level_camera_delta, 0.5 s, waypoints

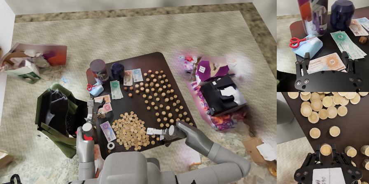R 130 1191 269, -33 94 6, 14 -1 99, 24. L -298 1128 540, 8 24 97, 100 0 -8, 70. Camera 1238, -1 88 47, 100 1 0

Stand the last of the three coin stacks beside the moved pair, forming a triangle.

R501518498500500500487
